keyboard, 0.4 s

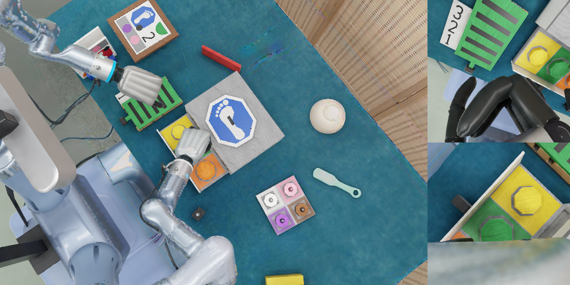R -65 1127 176, -25 97 7, 22 -1 98, 62, tips -26 81 130, -41 130 149, -39 76 93, -50 75 74, -64 75 60. L -188 1037 305, -7 98 -16, 91 0 -42, 65, tips 15 84 133, 33 135 152, 30 71 85, 43 79 70, 57 75 56. Camera 1217, 0 99 17, 100 0 0

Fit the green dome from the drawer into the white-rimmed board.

R> f36 z6 L> z7
